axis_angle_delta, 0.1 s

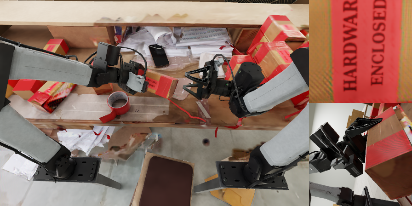R 285 -104 151, 25 97 -2, 25 -9 -96, 97. L 351 72 91, 46 -65 -60, -61 26 -75, 78. Camera -82 1 553, 56 3 -83, 3 -100 -1

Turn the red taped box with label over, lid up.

right position: 0.8 -0.2 0.8; rotation: 0.31 0.92 -0.22 9.3; gripper: 9.8
left position: 0.7 -0.7 3.8; rotation: -0.42 -0.90 -0.13 14.4; gripper: 3.8
